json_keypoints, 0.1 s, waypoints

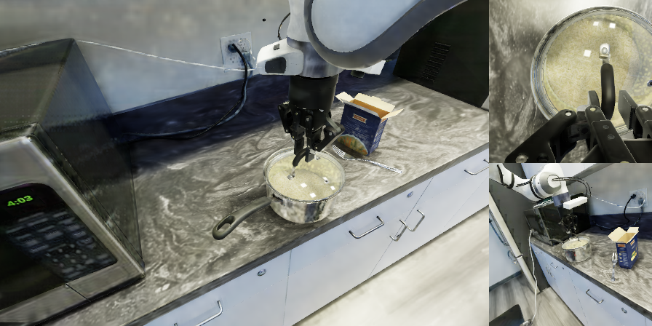R 609 206 154, 0 0 -100, -98 -17 0, 27. Camera 323 458 466, 69 -29 -67, -45 -89 -8
{"arm": {"points": [609.0, 206.2, 273.9, 632.2, 209.9, 154.0, 586.4, 201.7, 153.9]}}

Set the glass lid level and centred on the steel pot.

{"arm": {"points": [618.3, 207.8, 272.2, 640.8, 211.9, 152.1, 595.5, 203.9, 152.2]}}
